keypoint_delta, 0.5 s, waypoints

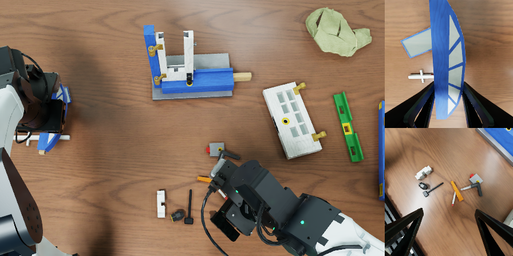R 74 802 146, -41 85 33, 62 0 78, 91. L -312 826 315, 2 98 18, 100 -1 -5, 43. Camera 901, 0 94 34, 100 0 0

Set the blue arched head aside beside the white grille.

R500500500 L549503435469500494559499504
